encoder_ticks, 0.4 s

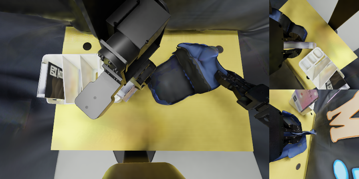R joints 60 -27 -36 -135 -38 20 29, 287 -331 271, 77 41 -49, 39 -91 -15, 10. L joints -89 28 -97 -121 -14 -38 -83, 247 14 325, 0 0 -100, 66 75 -1, 28. Camera 159 19 700, 15 -2 -99, -1 -100 2
2736,1746,1634,509,1613,2275,2382,10,1033,2371,945,673,1893,1616,1104,28

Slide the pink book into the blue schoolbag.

2736,1746,1634,508,1612,2275,2382,4,1043,2357,943,650,1884,1729,1117,21
